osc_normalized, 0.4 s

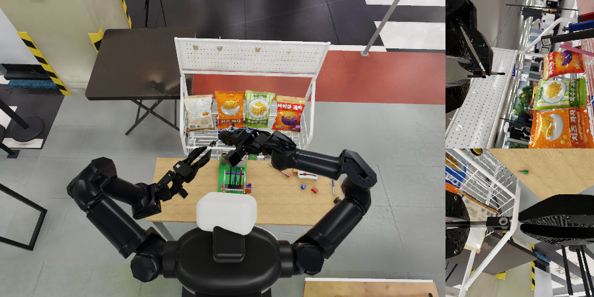R 528 21 353, 51 59 -62, 41 47 78, 8. L 462 79 352, 75 -66 -1, 65 75 -15, 27. Camera -112 20 1347, 50 -1 -86, 0 -100 1

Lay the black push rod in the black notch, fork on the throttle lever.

[0.000, 0.000, 0.000, 0.000, 0.000, 0.000, 1.00, -0.051, 0.045, 0.001, 0.000, 0.000, 0.000, 0.40]
